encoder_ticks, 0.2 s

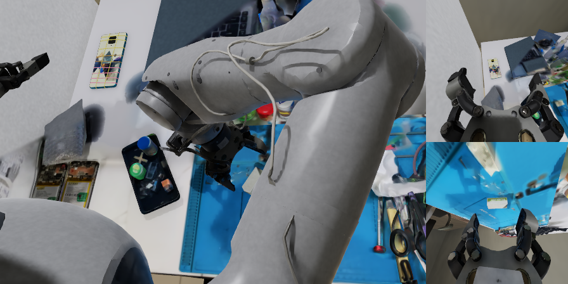R joints 22 -69 -37 -103 13 14 74, 315 -142 58, -13 -24 -96, 88 -48 0, 85. L joints 84 -83 -102 -138 68 -8 -66, 459 260 273, 93 -17 -34, -17 -99 3, 121. Camera 16 -337 820, 40 30 -86, 13 -95 -27
2293,1267,1627,877,2196,2207,2884,85,3009,1099,892,481,2819,1954,1302,121

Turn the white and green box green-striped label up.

2271,1207,1595,934,2219,2194,2891,77,3009,1099,892,481,2819,1954,1302,121
